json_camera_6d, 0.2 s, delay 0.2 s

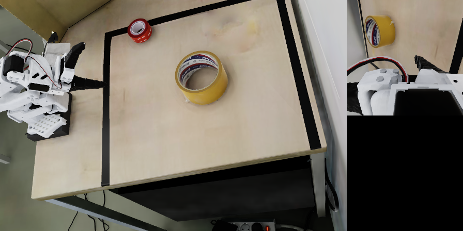R -136 -70 723, 90 13 41, -42 45 79, 114. Camera 637, -34 -39 -85
{"arm": {"position": [-0.136, -0.070, 0.723], "rotation": [0.082, 0.886, -0.457, -0.425, 0.446, 0.788], "gripper": 0.114}}

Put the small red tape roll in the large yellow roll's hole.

{"arm": {"position": [-0.130, -0.087, 0.731], "rotation": [0.100, 0.931, -0.351, -0.446, 0.357, 0.820], "gripper": 0.095}}
